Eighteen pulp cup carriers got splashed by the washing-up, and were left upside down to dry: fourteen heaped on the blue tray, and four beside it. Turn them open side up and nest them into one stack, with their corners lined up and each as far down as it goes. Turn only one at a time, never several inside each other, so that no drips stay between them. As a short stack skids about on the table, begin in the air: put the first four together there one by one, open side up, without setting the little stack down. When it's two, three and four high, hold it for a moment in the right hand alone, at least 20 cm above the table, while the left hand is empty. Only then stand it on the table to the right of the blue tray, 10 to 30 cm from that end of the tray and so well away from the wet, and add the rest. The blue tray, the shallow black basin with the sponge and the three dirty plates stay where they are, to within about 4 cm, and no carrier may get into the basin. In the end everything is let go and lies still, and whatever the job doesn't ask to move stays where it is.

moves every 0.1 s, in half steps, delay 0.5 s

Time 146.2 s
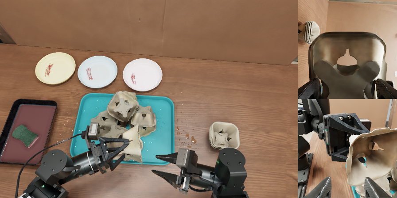C562 R504648276403516521521500598037 L489647289592503539500400506061

R498508520494512497500
R501504516498510498500
R499502512498508498500
R499502510498506498462
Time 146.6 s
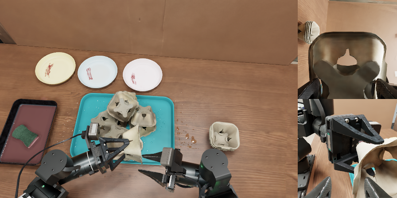C562 R497650278404517520521504598037 L489647289592503539500400506061

R499502508498506498462
R501500508498504500488
R500498504500502500492
R500498502500500500492
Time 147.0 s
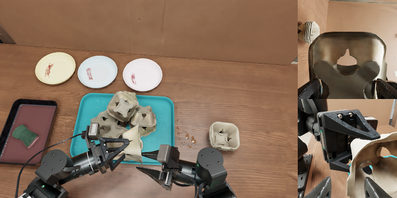C562 R497652280404519522524506597037 L489647289592503539500400506061

R500498502500500500492
hold
hold
R500496500 L480500500498498502526
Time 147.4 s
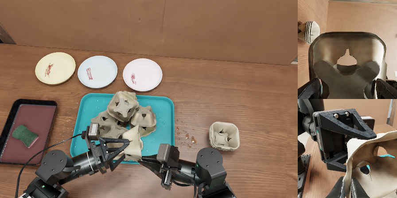C562 R497652280405520524526507596008 L489647289592503539501400506061

R500496500 L460502500496496504526
R523500514503502490492 L459506512493488515521
R547506526502502480492 L472514525490484525500
R562498542513500469492 L485506538493480531500
R563488546527494463492 L487490553499474530500
R539480534534488473492 L490486547504478522500
R540486538537486470492 L492496547500478524500
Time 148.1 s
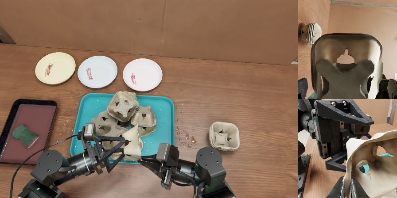C562 R498654280406523524527511596008 L485649289591508542504401510086

R548492544531490463492 L492506547493476529500
R542494540527492469492 L494496539498480522500
R546498546527494465492 L494492545500478524500
R557504551522496460492 L492500547495474529500
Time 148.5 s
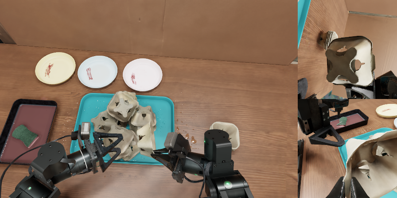C562 R509657287413542525533513593008 L483651294584524548517403518086

R546504544519496468492 L494500541496478524500
R554508545519496464492 L492498545498476524500
R562510544514498458492 L492502547495474529500
R552506539515498466492 L494500541496478524500
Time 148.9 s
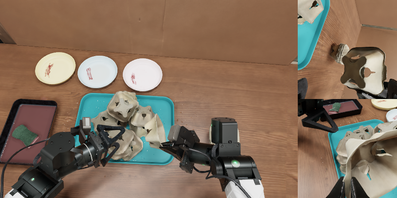C562 R515657292420554525531503595008 L483655299576538553528408526086

R561510534513498463492 L492498543496476524500
R573514531510500459492 L490502547493474529500
R561508530509500467492 L492500541494478523500
R567512524509498463492 L492500543494474523500
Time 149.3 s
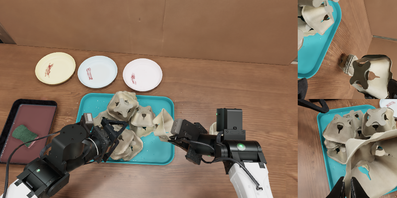C562 R523659299431567527531495595008 L484658304564552557539415535086

R576514519506498457492 L490504543490472527500
R564510516507500465492 L494500539494476521500
R571512511507500463492 L492502543494474523500
R581514505506500459492 L490504543492472527500
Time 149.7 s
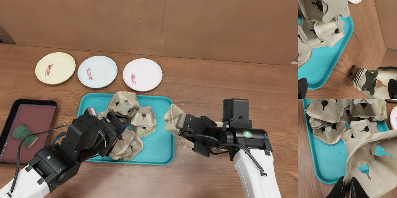C562 R533661304445578529530486594008 L484660310550563559547423543086

R567508504505500465492 L494502539494476521500
R570510497504498461492 L492504539494474523500
R580512495504500457492 L490506541493472529500
R568508494503500466492 L493502537496478522500
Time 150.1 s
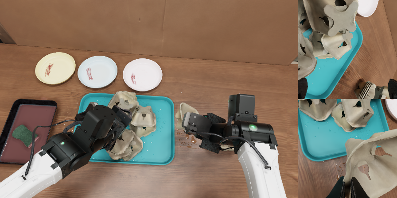C562 R542663306459586531528480594008 L484662315535572559552432552086

R573510491502500462492 L492506539496476524500
R581514486504500457492 L488508541493472529500
R567512486503500466492 L493506537496476522500
R564518480501500464492 L491518537498478518500
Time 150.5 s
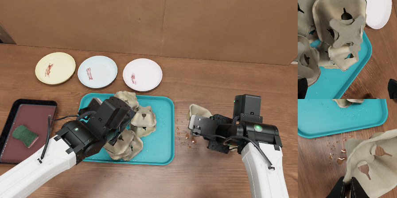C562 R552665306477592532525474593008 L483664320519580557556444561086

R563518482501500466492 L487522535500480518500
R564520480501500466492 L487526537498482518500
R552526481499500470492 L484520526499486514500
R537528483500500476492 L488506517501490508500
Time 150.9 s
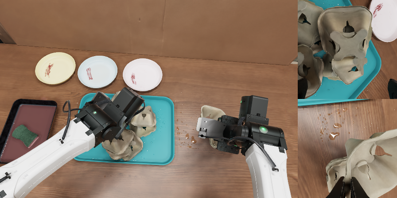C562 R563666305494594533521469593008 L483668325502585553556455570086

R527528483498500482492 L489496513503492506500
R521522484499500486492 L489496513503492506500
R519518486499498488492 L489500511501492506500
R515516487499498490492 L489502509501494506500
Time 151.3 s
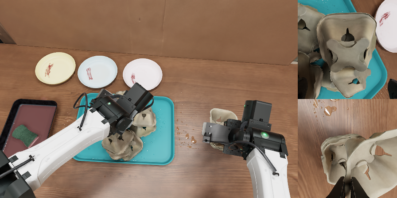C562 R570669305509593535516464592008 L483672329493586551555461574086

R515516489499498490492 L491502507500494504500
R515516489499500492492 L490500505
R513514489499500492492 L494500505
R511510487 L496500504
